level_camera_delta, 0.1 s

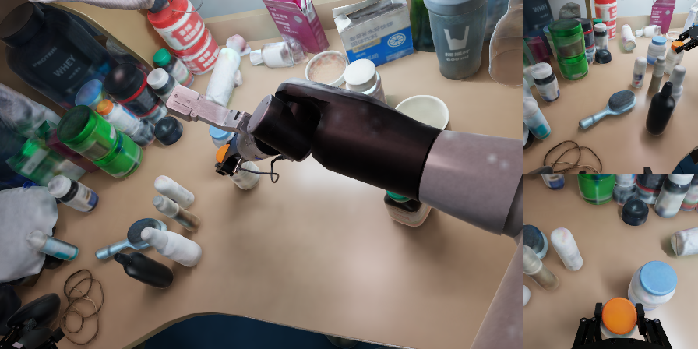R -333 601 395, -69 64 35, 45 0 89, 41. L -668 563 94, 24 57 79, 96 0 -29, 69. Camera 706, -35 81 46, 92 40 0

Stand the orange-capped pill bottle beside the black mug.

R501491498500500500459 L500500500500500500501
